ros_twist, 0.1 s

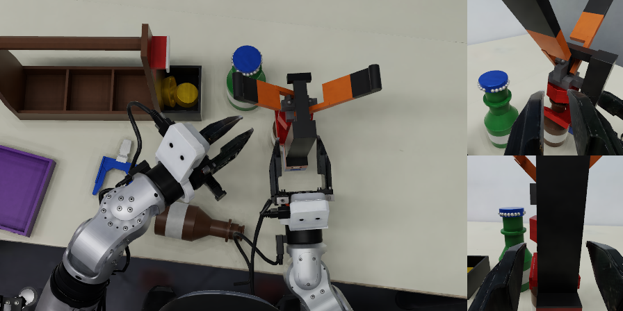R 323 -59 118, 96 17 21, 17 -99 -1, 49. L 319 20 178, 71 -69 -12, -69 -72 8, 17. Camera 80 3 967, 25 3 -97, 11 -99 0

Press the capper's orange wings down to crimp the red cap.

right_twist: {linear: {x: -0.029, y: -0.002, z: 0.002}, angular: {x: -0.03, y: -0.03, z: 0.01}}
right_gripper: {position: 0.049}
left_twist: {linear: {x: -0.057, y: 0.011, z: 0.200}, angular: {x: 0.17, y: -0.20, z: 0.14}}
left_gripper: {position: 0.001}
